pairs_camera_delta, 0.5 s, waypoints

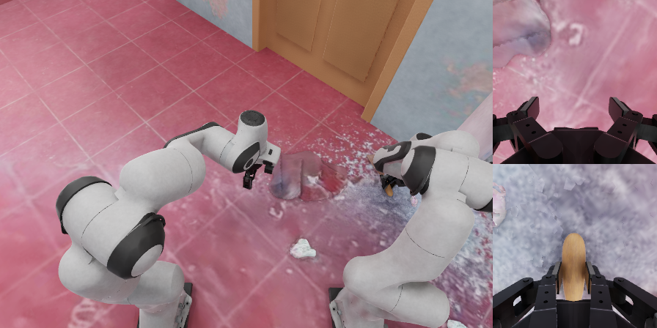R 626 94 1304, 0 55 83, -99 9 -6, 27. L 23 48 1093, 2 54 84, -31 81 -51, 83. Camera 1191, -1 -53 -85

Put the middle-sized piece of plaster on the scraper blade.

R: position x=+4 y=-3 z=+6 rotation rx=+1.3 ry=+0.4 rz=-0.8 grip=+41 | L: position x=+0 y=+0 z=+0 grip=-1
